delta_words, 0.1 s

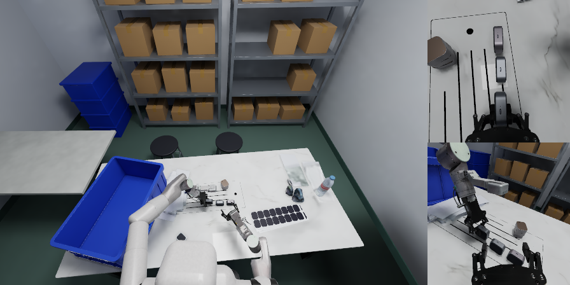R 70 1088 471, -46 25 85, 83 -21 51, 69. L -61 1203 571, 50 86 0, 0 1 -100, 22. Camera 1257, -1 73 68, 100 1 0

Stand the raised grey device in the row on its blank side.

R right 0 tipaway 0 open 1 L down 15 near 2 tipleft 1 close 11
